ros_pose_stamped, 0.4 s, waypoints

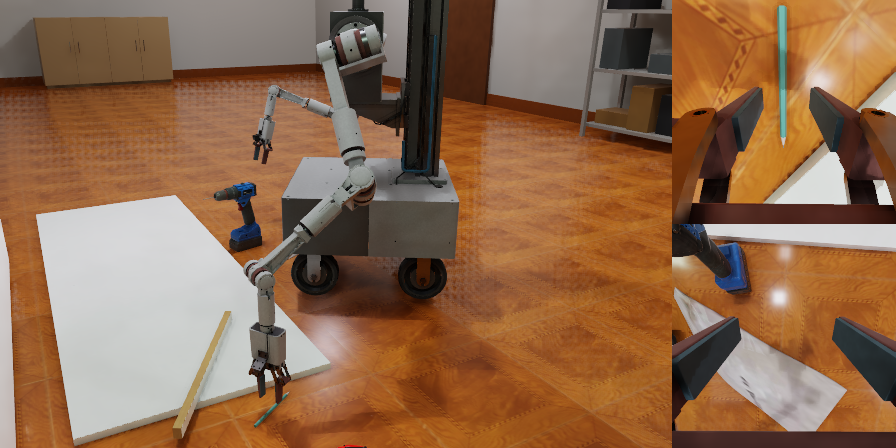R 503 -466 319, 21 16 -97, 59 -81 -1, 78. L 229 821 46, 0 -1 -100, 91 -41 1, 43. Base. Camera -32 2055 960, 7 -94 -34, -100 -8 0
right_pose: {position: {x: 0.5027, y: -0.4659, z: 0.3187}, orientation: {x: -0.943, y: -0.306, z: -0.123, w: 0.043}}
right_gripper: {position: 0.0779}
left_pose: {position: {x: 0.2286, y: 0.8209, z: 0.0459}, orientation: {x: 0.838, y: 0.545, z: -0.003, w: 0.005}}
left_gripper: {position: 0.0425}
base: {forward: 0.0000, left: 0.0000, turn_left: 0.000}

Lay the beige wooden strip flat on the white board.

left_pose: {position: {x: 0.2279, y: 0.8212, z: 0.0569}, orientation: {x: 0.838, y: 0.545, z: -0.003, w: 0.005}}
left_gripper: {position: 0.0440}
